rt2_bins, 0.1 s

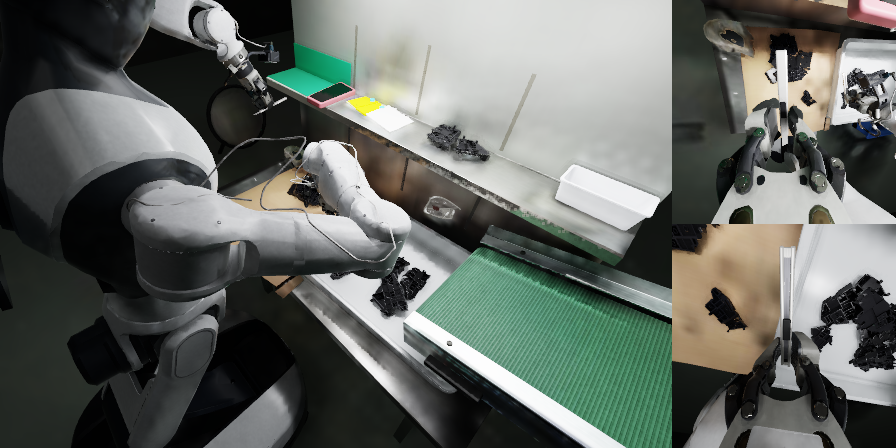R 435 -61 122, 20 7 -98, 33 -94 0, 14. L 460 284 367, 41 -18 -90, 3 -98 21, 11. Camera -38 -570 803, 48 51 -71, 73 -68 0

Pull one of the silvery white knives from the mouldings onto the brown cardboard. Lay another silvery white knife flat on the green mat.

0 131 138 128 128 126 127 255 132 131 139 124 128 143 255
